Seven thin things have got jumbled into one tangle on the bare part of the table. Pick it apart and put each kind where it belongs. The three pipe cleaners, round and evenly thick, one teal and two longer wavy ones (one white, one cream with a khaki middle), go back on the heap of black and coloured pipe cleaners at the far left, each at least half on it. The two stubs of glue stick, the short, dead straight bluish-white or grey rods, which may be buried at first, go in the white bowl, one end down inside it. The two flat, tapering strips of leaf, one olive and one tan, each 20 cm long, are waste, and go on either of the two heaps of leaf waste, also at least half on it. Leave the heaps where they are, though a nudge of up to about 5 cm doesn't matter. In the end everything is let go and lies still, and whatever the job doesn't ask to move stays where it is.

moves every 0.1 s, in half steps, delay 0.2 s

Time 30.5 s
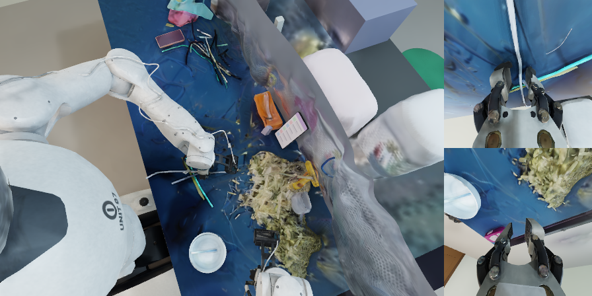C570 R532705226502600509599499490025e506601159 L484738313500600501488501401026e429643359

L500502500500500500487
hold
hold
hold
L500490500
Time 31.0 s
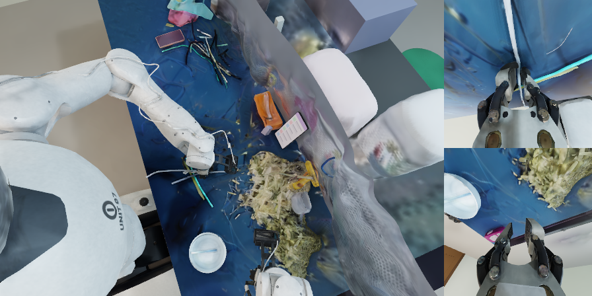C570 R532705226502600509599499490025e506601159 L484738313500600501488501401005e429643359

L500478500
L502454501
L504436502
L506438501
L506448501
L504470500
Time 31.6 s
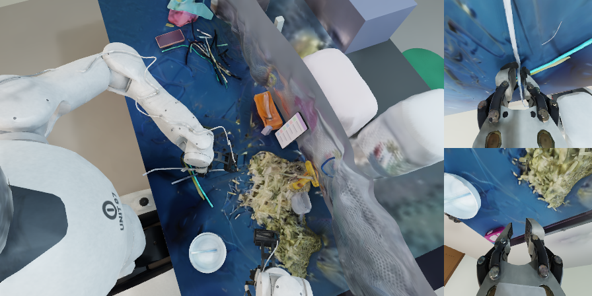C570 R532705226502600509599499490025e506601159 L483729313499600501488501401005e429640361

L504488500
L502496501
L502496501
hold
hold
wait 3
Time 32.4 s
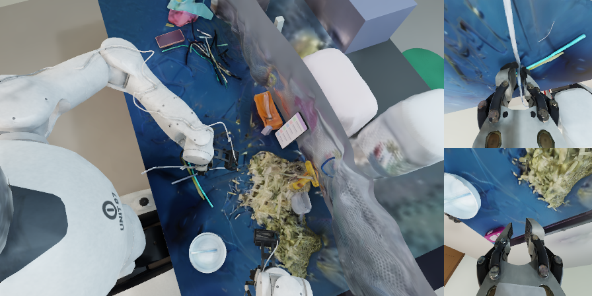C570 R532705226502600509599499490025e506601159 L484724313500600501488501401005e429637363

hold
L501496521503506499496
L503494539506514501496
L508490580513524502496
L511488605516532499496
L512488626520534496496
L510490625520536496496e478452527
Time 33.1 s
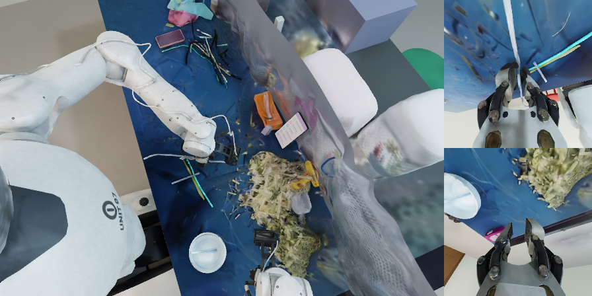C570 R532705226502600509599499490025e506601159 L485722324500600506474506404005e427633366

L511494628520536496496e474456525
L512494630521536494496
L511498630519534494496
L509502629519534494496
L509502629517534493496
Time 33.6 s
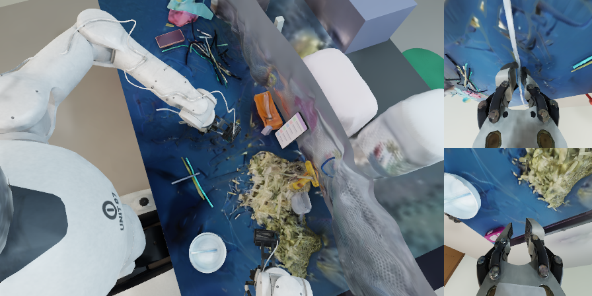C570 R532705226502600509599499490025e506601159 L490720356511597522444524421005e420623372

L507502628515534492496
L506502630516534490496
L502504628514534489496e457498506
L502504628512534488496e464502505
L502506628511532487496
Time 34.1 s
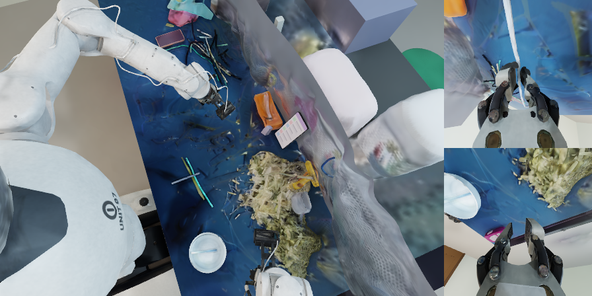C570 R532705226502600509599499490025e506601159 L495719388530591529424541449005e410618375

L502506630510528489496
L500508633509524491496
L503516631507514495496
L502526625
L499540584
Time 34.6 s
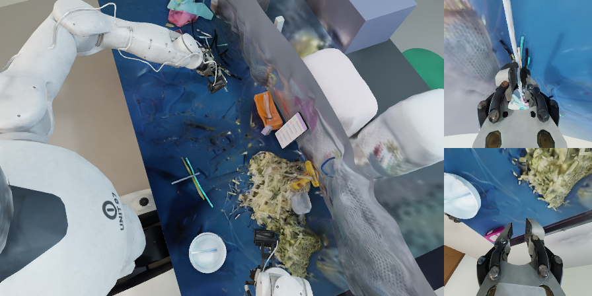C570 R532705226502600509599499490025e506601159 L498719420548584526419554475005e409620375

L495548551
L494546517
L492534507
L493518501499500502522
L495510497499500502522
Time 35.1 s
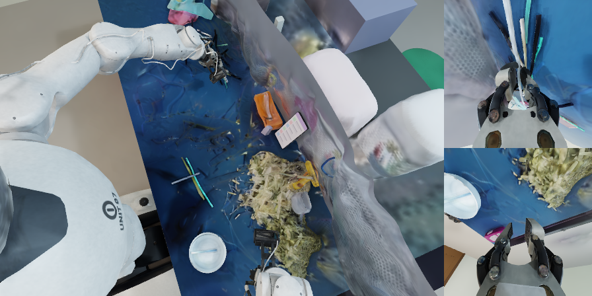C570 R532705226502600509599499490025e506601159 L499727436548583527419554476005e423631369

L496506498499500502516
L496506498
L497506496
L497506496
L499504497
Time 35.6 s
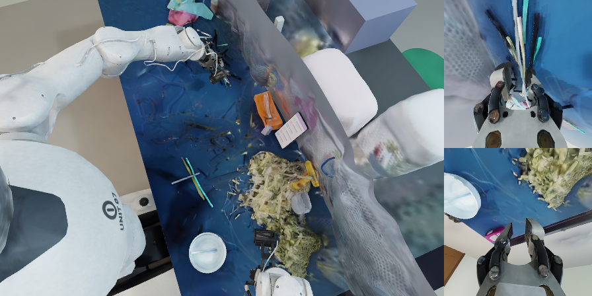C570 R532705226502600509599499490025e506601159 L499729436548583527419554476025e425632367

hold
hold
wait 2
R489504514499490502500 L496486498
R476506526499478502500 L493472497
R456512550500460500500 L494442499
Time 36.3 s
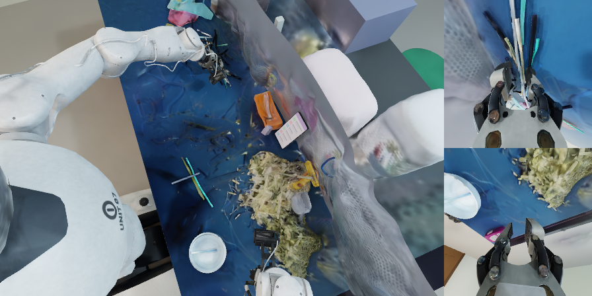C570 R531705227501600509600499491025e507601160 L499729435548584526419553476025e424631368

R439514571500448500500 L497424496
R428516581497442501500 L503432499
R427516582497440501500e524522574 L507452499
R424518583497438501500e522530575 L504476500
R424520583499440502500 L504488502
